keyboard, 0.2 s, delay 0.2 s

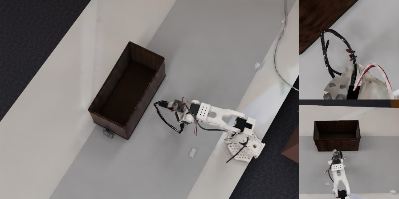R 92 1367 341, -19 98 9, 92 15 37, 4. Camera 1437, 0 96 28, 100 0 0

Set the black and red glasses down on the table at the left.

> x4
